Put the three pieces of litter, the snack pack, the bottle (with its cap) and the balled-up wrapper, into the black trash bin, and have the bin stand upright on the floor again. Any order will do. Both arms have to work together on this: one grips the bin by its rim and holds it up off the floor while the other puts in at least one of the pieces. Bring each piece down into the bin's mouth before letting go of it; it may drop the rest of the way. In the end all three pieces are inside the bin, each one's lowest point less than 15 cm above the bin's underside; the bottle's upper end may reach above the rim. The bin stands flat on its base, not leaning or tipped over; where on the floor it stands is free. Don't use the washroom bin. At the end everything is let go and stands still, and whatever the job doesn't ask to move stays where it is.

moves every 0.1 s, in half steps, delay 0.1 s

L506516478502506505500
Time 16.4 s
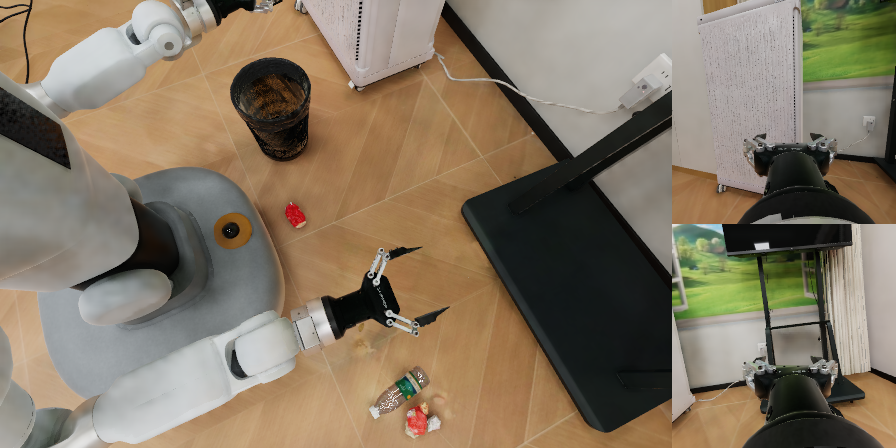C570 R546636275594497533533509406102e392640214 L471632454577506563564499423102e336641355

L512532459501512512500
L521558426502524521500
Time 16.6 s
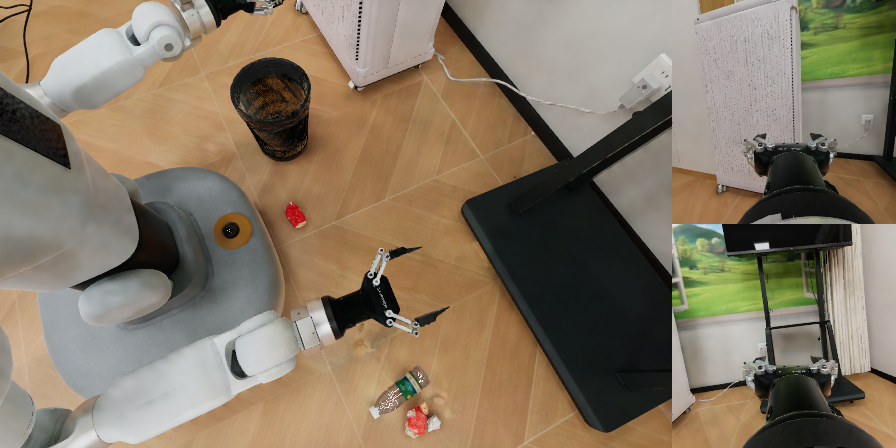C570 R546636275594497533533509406102e392640214 L472635450579508561561502421102e334640355

L528572407503530526500e450470532
L526586395504532530500e454468538
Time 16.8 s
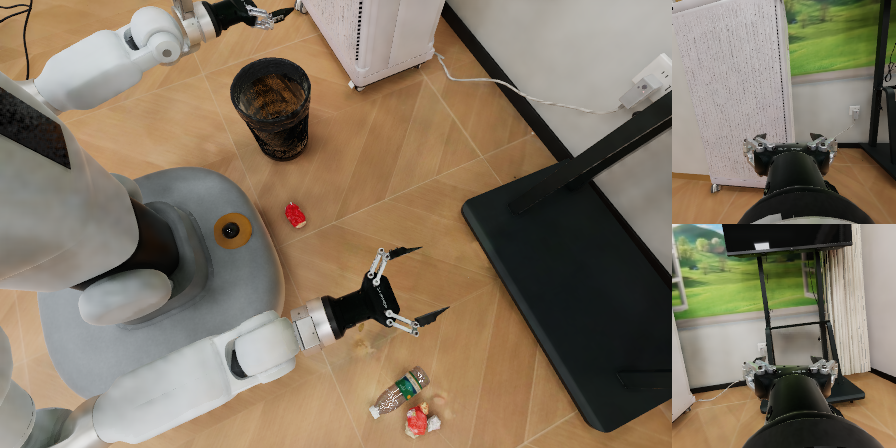C570 R546636275594497533533509406102e392640214 L475642442584514553552508415102e330638358

L529588390504534530500
L527588389502536529500
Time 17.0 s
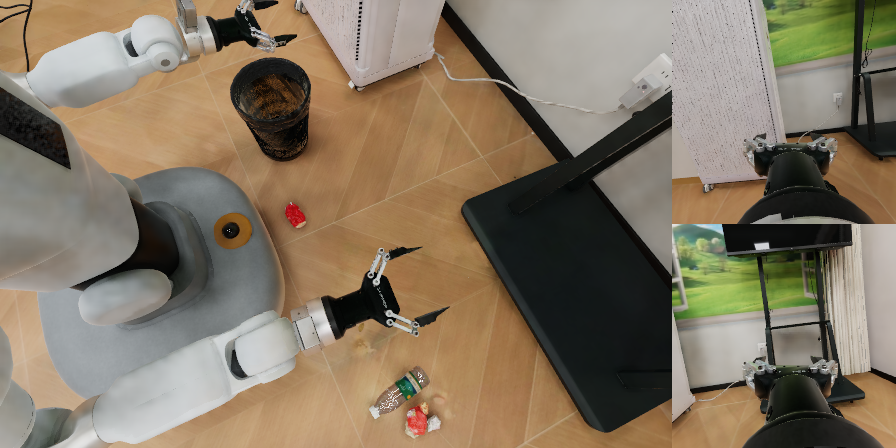C570 R546636275594497533533509406102e392640214 L478651431587523543540514410102e326635362

L524590390504536530500
L520594395505534533495
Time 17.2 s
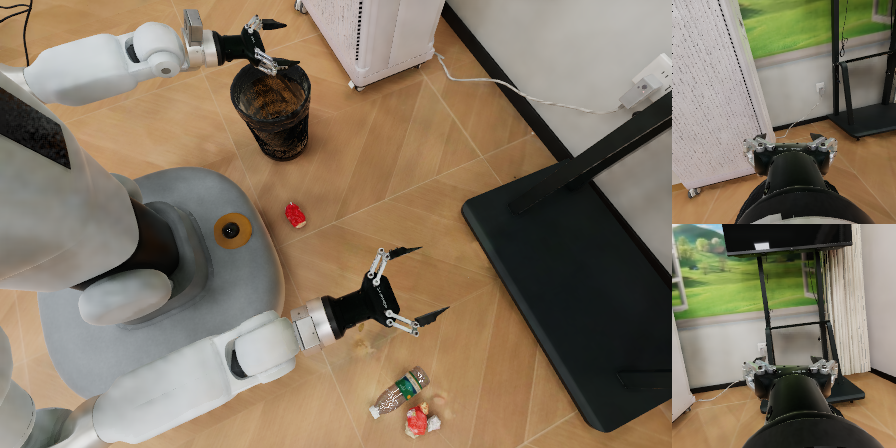C570 R546636275594497533533509406102e392640214 L480659420589532532527519406102e324633366

L518596394503536532495
L519592396504536530495
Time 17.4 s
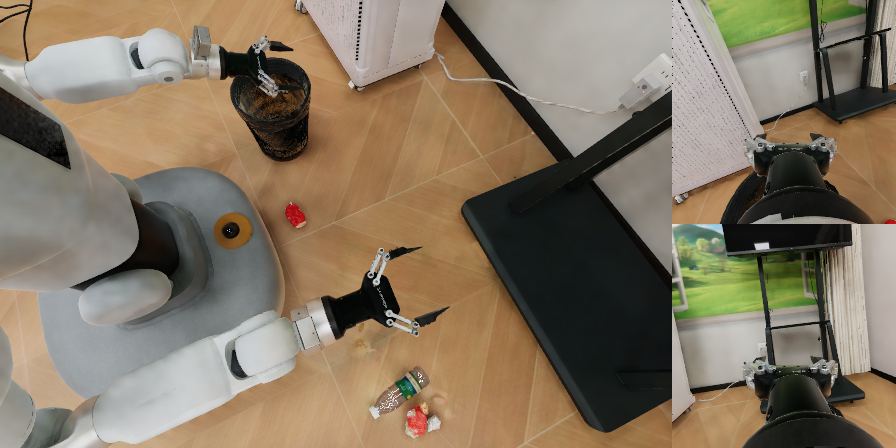C570 R546636275594497533533509406102e392640214 L482669408588542521512523403099e325632371

L515596401505536533500
L511598399503538532500
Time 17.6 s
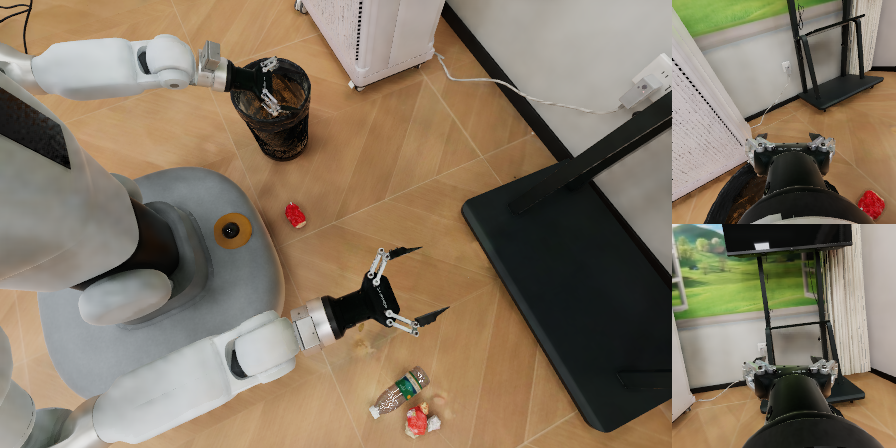C570 R546636275594497533533509406102e392640214 L483679398585552511497525403097e327631377

L509598405504538530500
L500606410505536533500
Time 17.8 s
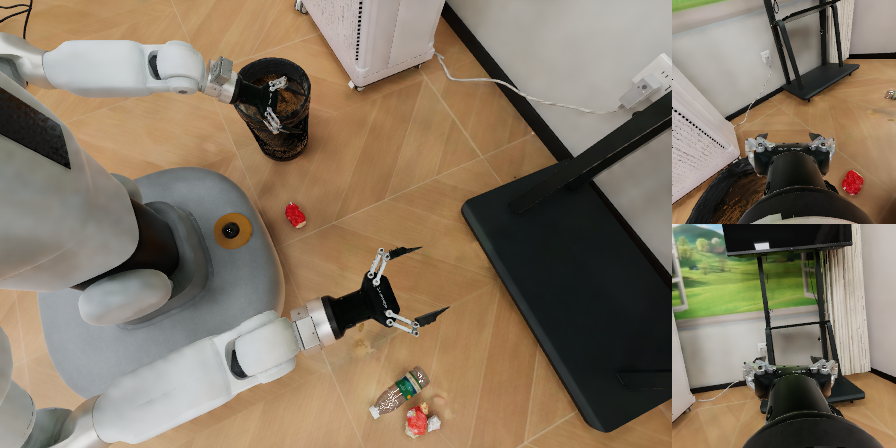C570 R546636275594497533533509406102e392640214 L483687391581558503485525404097e331631381

L496606412506538534500
L491606419505538533500
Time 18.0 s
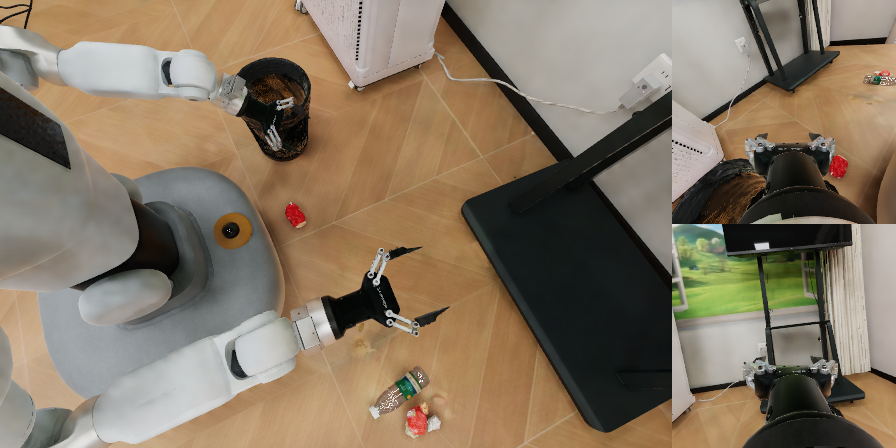C570 R546636275594497533533509406102e392640214 L483700379571570491466523409097e338631387

L486608425505538533500
L476614434506538536500
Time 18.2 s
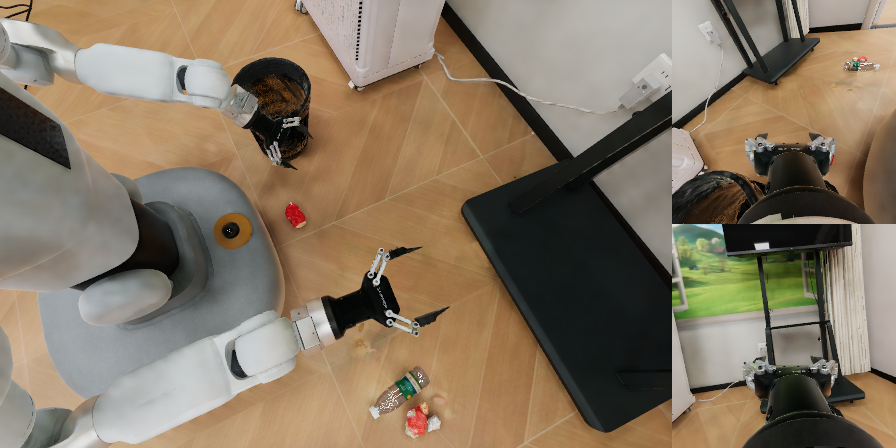C570 R546636275594497533533509406102e392640214 L481711371561578483451520415097e345632391

L472614436506538536500
L465614447505536533500
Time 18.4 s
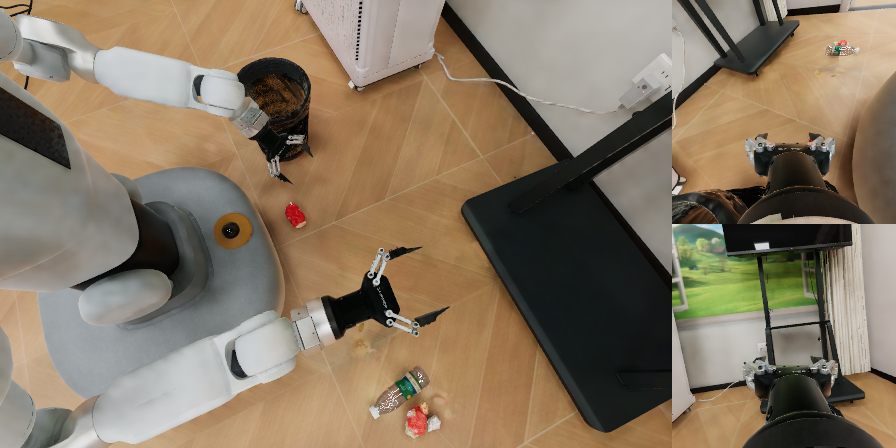C570 R546636275594497533533509406102e392640214 L477722365547585477438514423097e354632393

L457614454504536530500
L453602472504530528500
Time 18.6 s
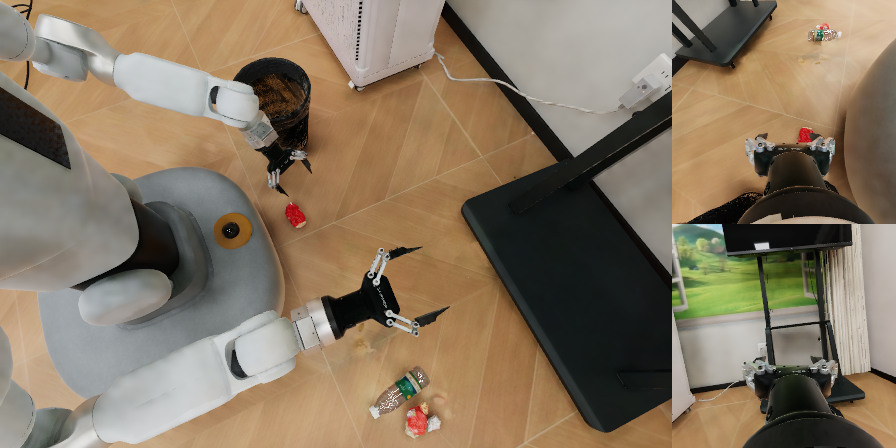C570 R546636275594497533533509406102e392640214 L473733360535590473427508432097e361633394

L456586482504524524500
L467560489503518517500
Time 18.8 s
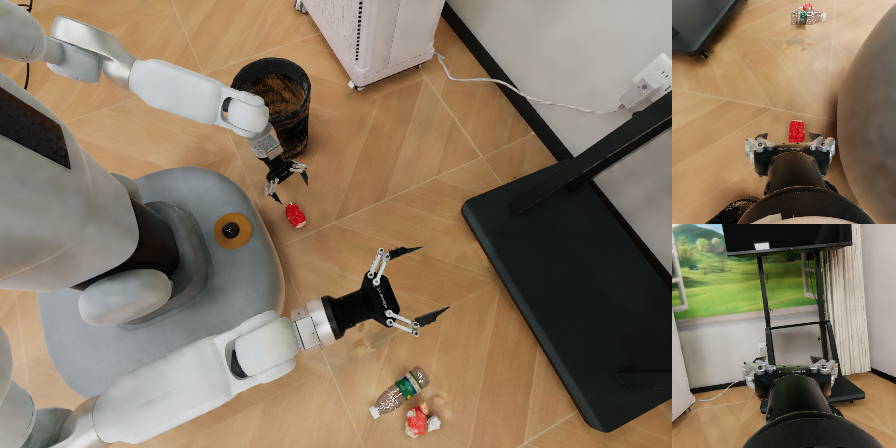C570 R546636275594497533533509406102e392640214 L468742358525593472421502439097e367634393

L475544493501512512500
L488522497500506504500
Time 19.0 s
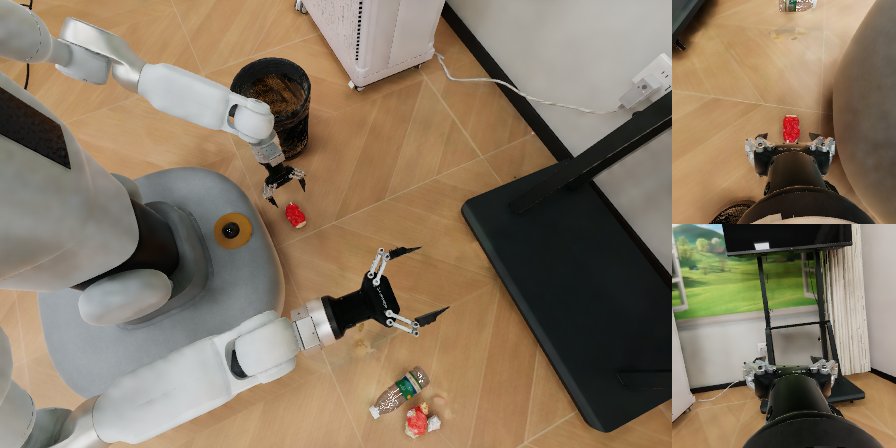C570 R546636275594497533533509406102e392640214 L465746357519594471418499443097e370634393

L496508500
hold
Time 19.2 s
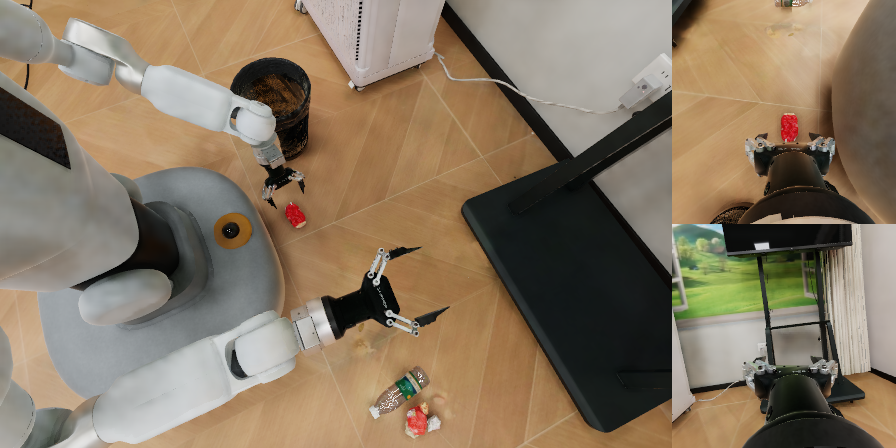C570 R546636275594497533533509406102e392640214 L464747357519594471418499443097e371634393

hold
L501522489
L501542478
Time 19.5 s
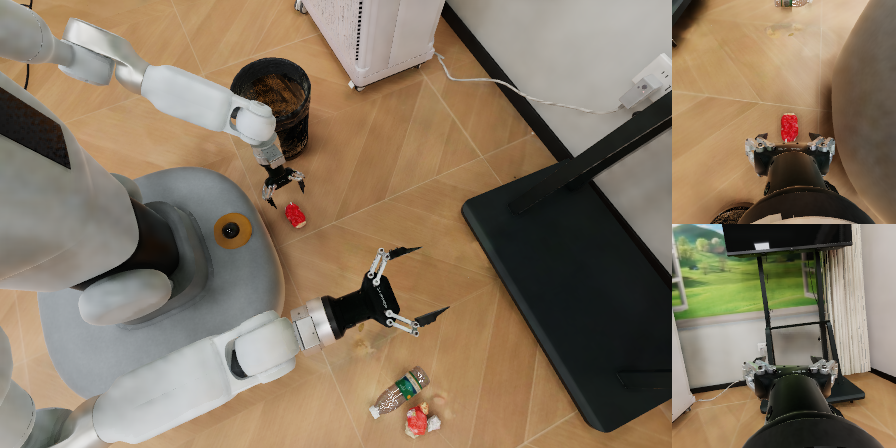C570 R546636275594497533533509406102e392640214 L465749357519594471418499443097e371635392

L498532481
L498530486
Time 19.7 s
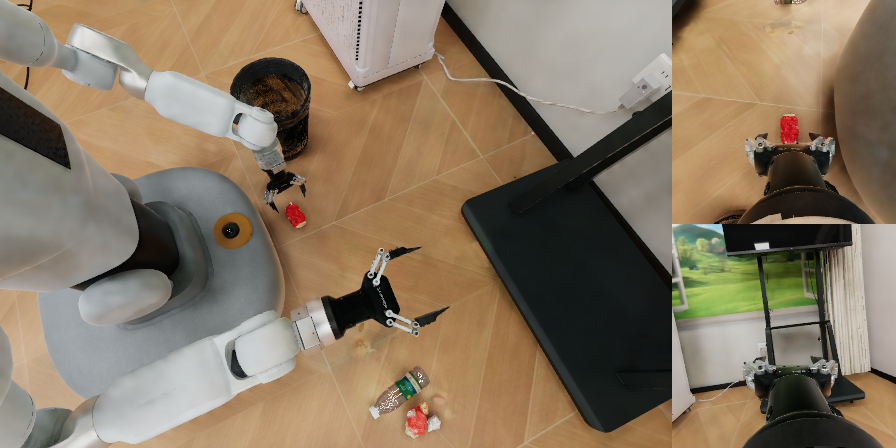C570 R546636275594497533533509406102e392640214 L465752354519594471418499443097e373636390

L502532490
L505532485
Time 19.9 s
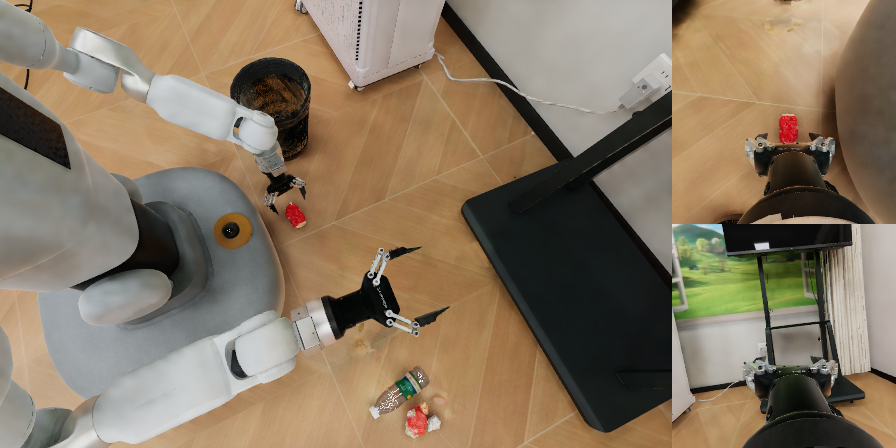C570 R546636275594497533533509406102e392640214 L465754354519594471418499443097e373637389

L506526492
L504522495
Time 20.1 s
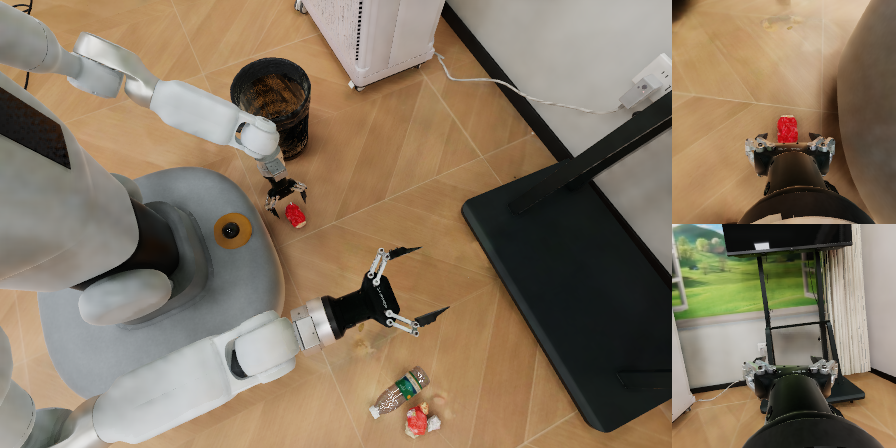C570 R546636275594497533533509406102e392640214 L466758352519594471418499443097e375638387

L502514496
L503512495
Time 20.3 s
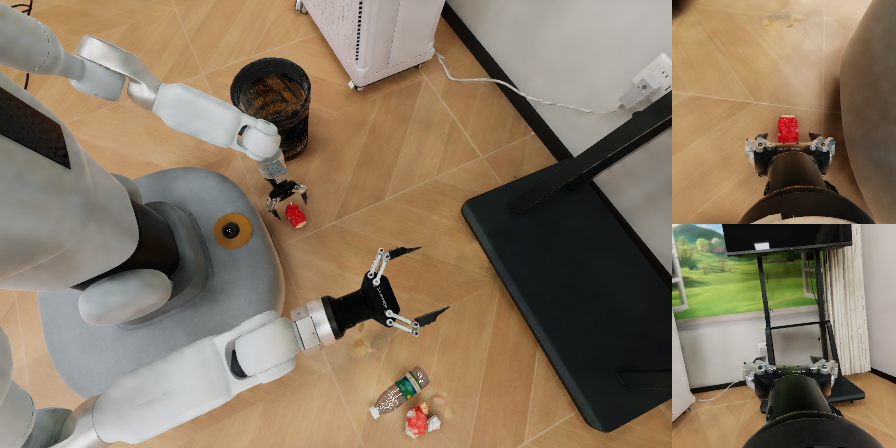C570 R546636275594497533533509406102e392640214 L465760352518594471418498443097e376638386

L505512494
L505514494
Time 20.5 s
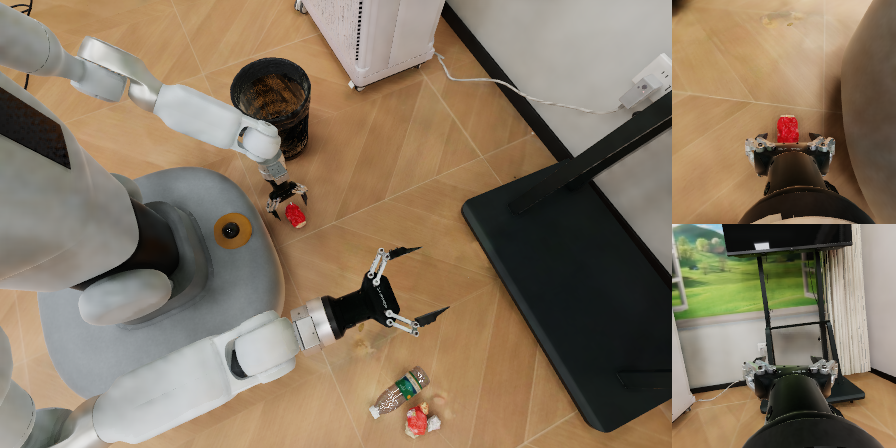C570 R546636275594497533533509406102e392640214 L466761352518594471418499443097e377639385

L504514495
L503512497
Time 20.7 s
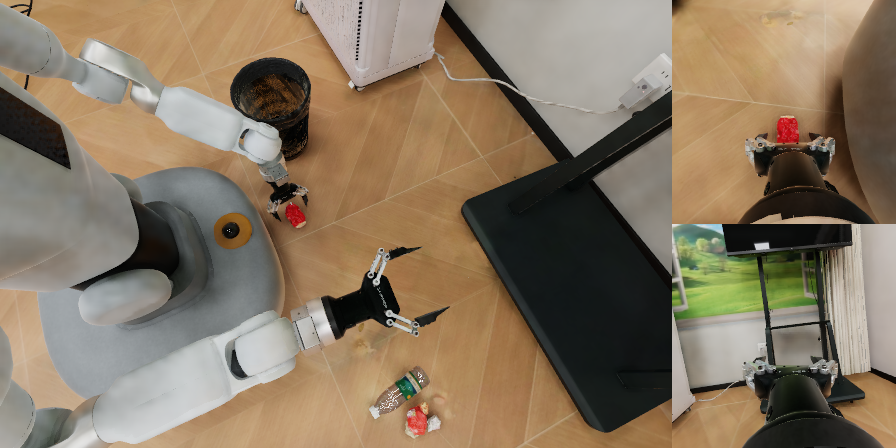C570 R546636275594497533533509406102e392640214 L466762351518594471418499443097e378639384

L503506497500500500460
L503502499500500500460
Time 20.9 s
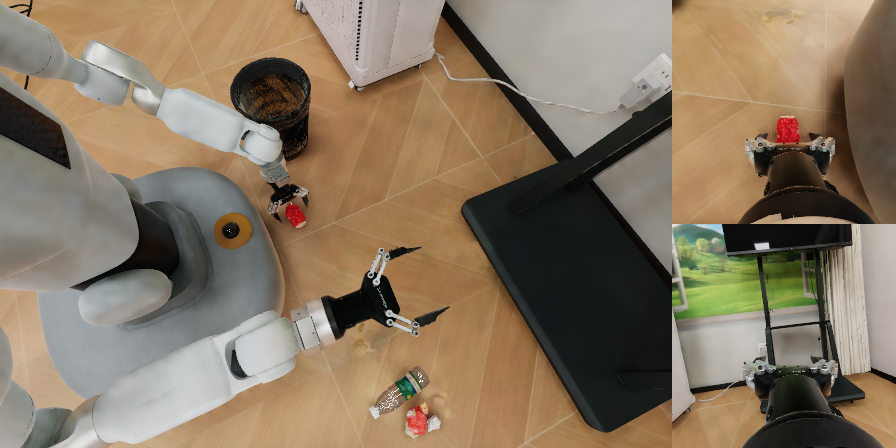C570 R546636275594497533533509406102e392640214 L466763351518594471418498443088e378639384

L503500499500500500460
L502500496500500500460
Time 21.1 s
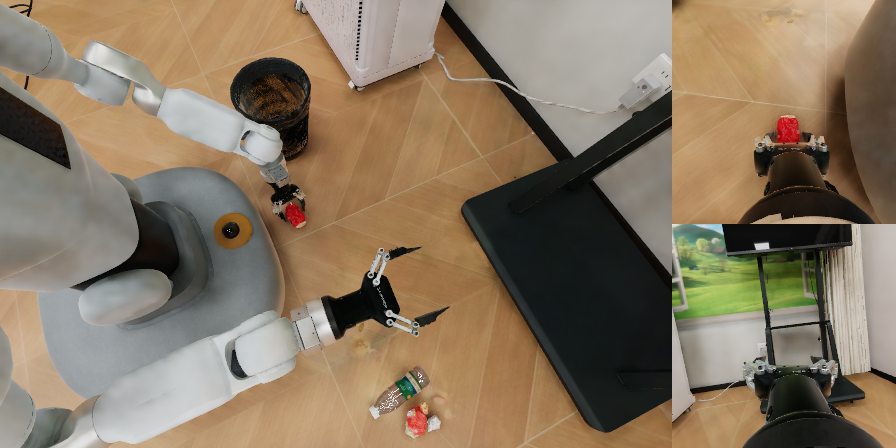C570 R546636275594497533533509406102e392640214 L466763351518594471418498443056e378639384

L502500496500500500460
L501500498500500500460
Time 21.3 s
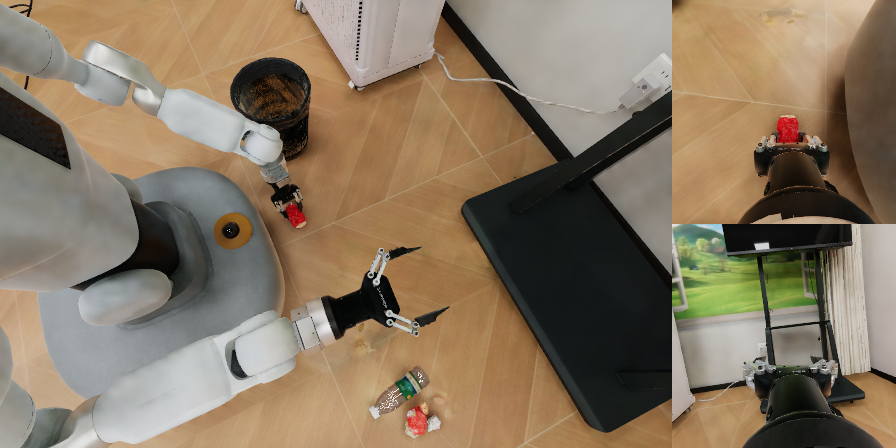C570 R546636275594497533533509406102e392640214 L466763351518594471418498443044e378639384

L500500500502500501460
L500500500502500501460
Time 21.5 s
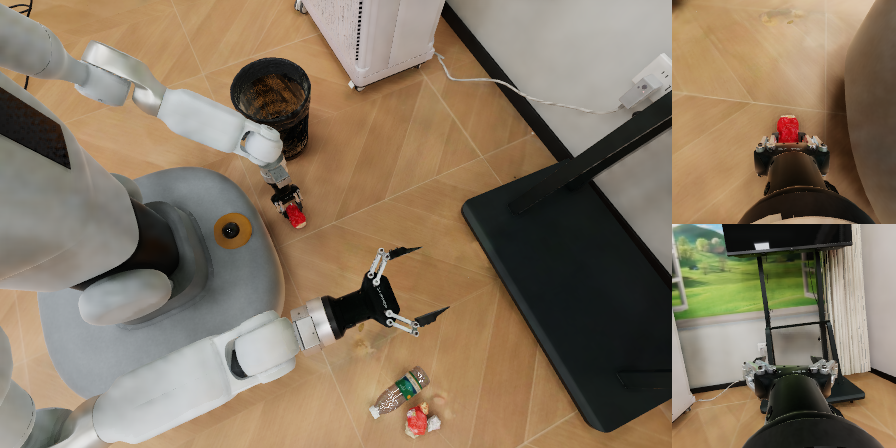C570 R546636275594497533533509406102e392640214 L466763351518594471418498443043e378639383

L501500498500500500460
hold
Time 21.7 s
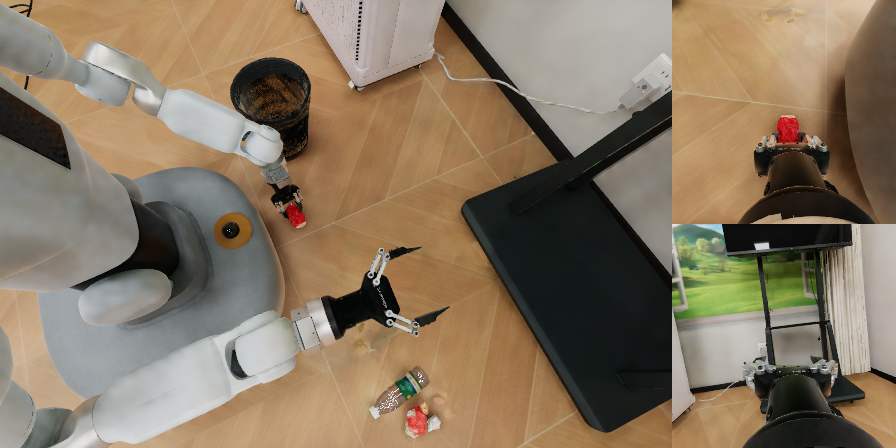C570 R546636275594497533533509406102e392640214 L466763351518594471418498443043e379639383

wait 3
L501476503501502498490
L500452504
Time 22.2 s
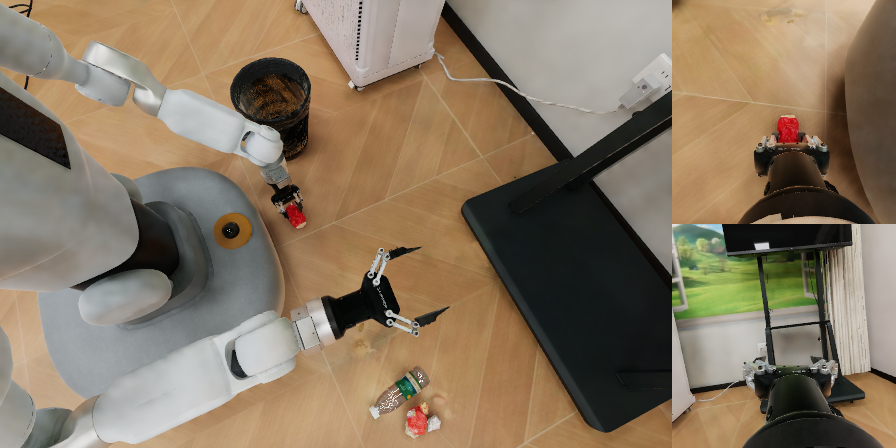C570 R546636275594497533533509406102e392640214 L467761351518594471418499443043e378639384

L501416516503508497490
L503392521506512496490
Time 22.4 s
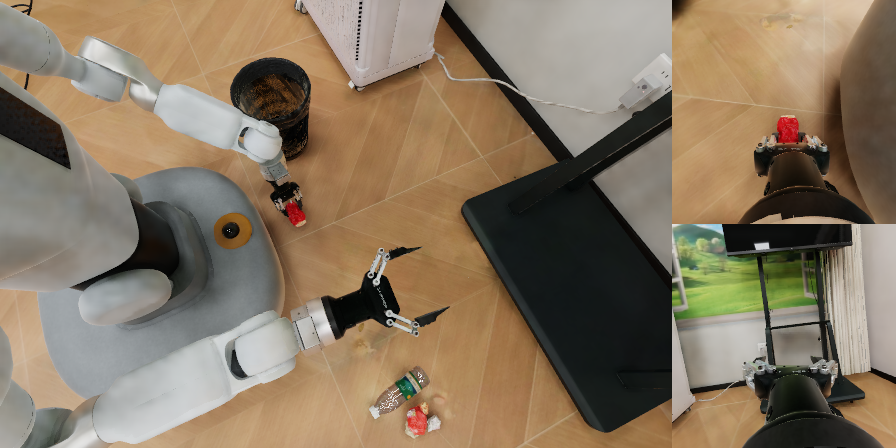C570 R546636275594497533533509406102e392640214 L466754352518594472417499445043e375637388

L513376530509516495490
L515372529510520493490
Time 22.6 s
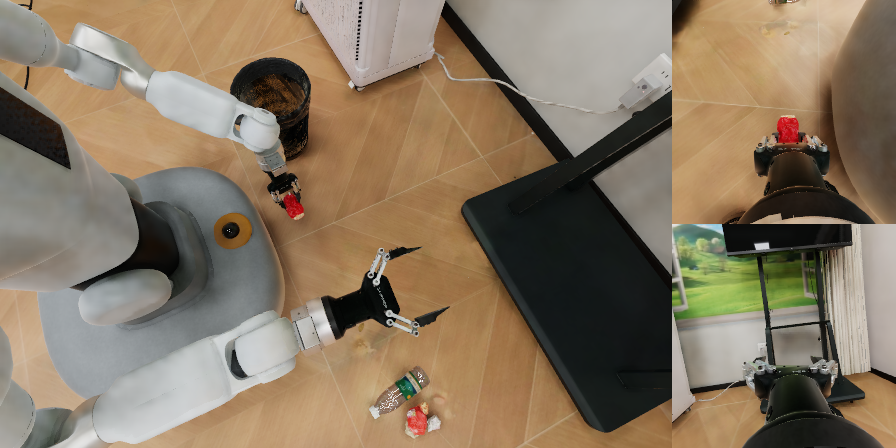C570 R546636275594497533533509406102e392640214 L467743355517595473414501449043e373633394

L516370536510524492490
L511372538512524492490
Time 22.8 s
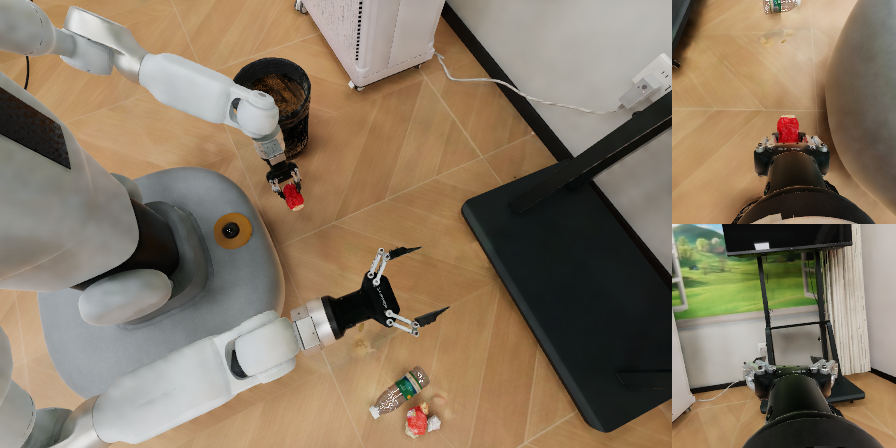C570 R546636275594497533533509406102e392640214 L468733357517595475411504454043e372630399

L510374544512524492490
L509374546512524492490e494454546
